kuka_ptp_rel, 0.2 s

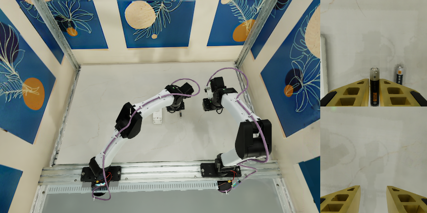R joints 6 85 61 -46 1 -2, 325 -281 101, 32 1 -95, 12 -99 3, 27. L joints -52 139 126 -64 -12 -52, 348 -88 59, 30 -4 -95, 2 -100 5, 9. Camera -176 3 956, 51 -1 -86, -3 -100 -1

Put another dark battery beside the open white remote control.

R: PTP_REL {A1 -0.14, A2 -0.06, A3 0.04, A4 -0.11, A5 -0.17, A6 -0.17}
R: GRIP(28.3)
L: PTP_REL {A1 0.06, A2 0.13, A3 -3.98, A4 1.54, A5 0.11, A6 0.10}
L: GRIP(3.5)
